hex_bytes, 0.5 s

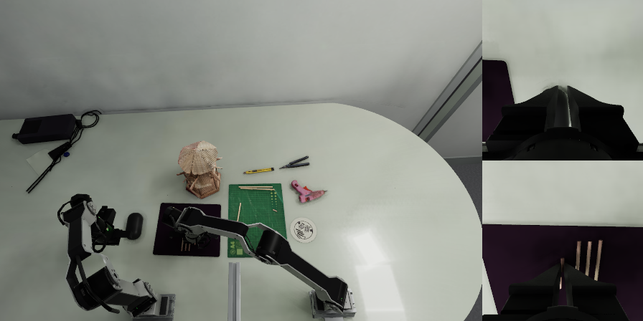R -194 999 318, -12 99 6, -99 -12 -1, 3. L -454 919 287, 0 100 -1, -100 0 0, 12. Camera 1015, -2 83 56, 100 2 0

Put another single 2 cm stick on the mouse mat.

7FA80E7FE7FD7EC816CB7800800800800800800DCF
